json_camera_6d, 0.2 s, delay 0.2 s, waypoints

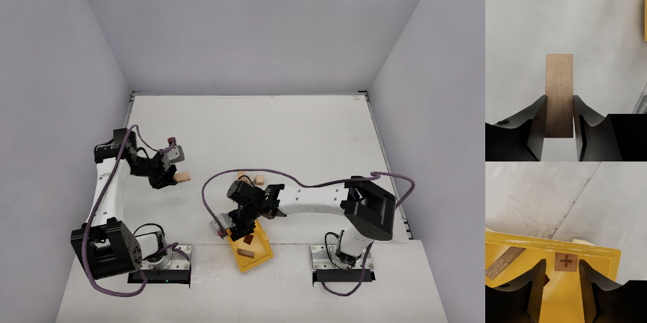R -27 236 898, -57 66 49, -55 -75 36, 38. L -231 53 886, 65 13 75, 38 80 -47, 30. Camera 963, 0 -50 -87
{"right": {"position": [-0.027, 0.236, 0.898], "rotation": [-0.607, 0.059, -0.793, -0.549, -0.752, 0.365], "gripper": 0.038}, "left": {"position": [-0.231, 0.053, 0.886], "rotation": [0.654, -0.592, -0.471, 0.383, 0.796, -0.470], "gripper": 0.030}}

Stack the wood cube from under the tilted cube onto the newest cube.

{"right": {"position": [-0.024, 0.238, 0.899], "rotation": [-0.615, 0.065, -0.786, -0.543, -0.758, 0.362], "gripper": 0.047}, "left": {"position": [-0.231, 0.054, 0.886], "rotation": [0.654, -0.589, -0.475, 0.381, 0.799, -0.466], "gripper": 0.000}}
